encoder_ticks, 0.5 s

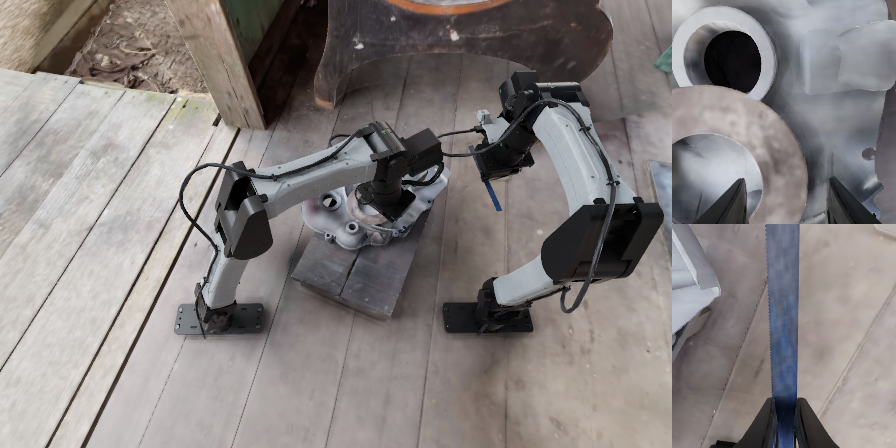R joints 2 85 83 -82 -1 -9, 271 -299 201, 12 2 -99, 19 -98 0, 12. L joints -64 118 115 -77 -4 -20, 203 -73 169, 14 -13 -98, -69 -73 0, 41. Camera -198 40 850, 47 0 -88, 0 -100 0
2069,3014,2994,1119,2037,1947,12,1323,3385,3351,1177,2002,1823,41

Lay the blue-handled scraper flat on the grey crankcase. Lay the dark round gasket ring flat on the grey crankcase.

2090,3021,3002,1119,2040,1967,8,1354,3346,3404,1076,2006,1830,42
